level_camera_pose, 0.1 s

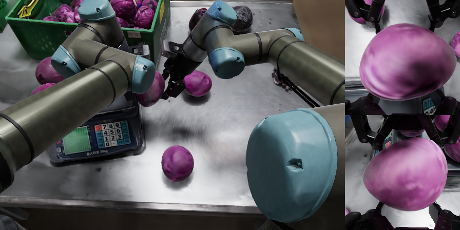R -53 677 557, -55 83 -7, -12 0 99, 70. L -141 672 545, 16 99 2, 11 0 -99, 81. Camera 859, -3 83 56, 100 3 0
R487669389445583493488500599070 L465668386516599502511500401081

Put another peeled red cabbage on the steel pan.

R482667390445583492487500599070 L462666387517599503512501401080
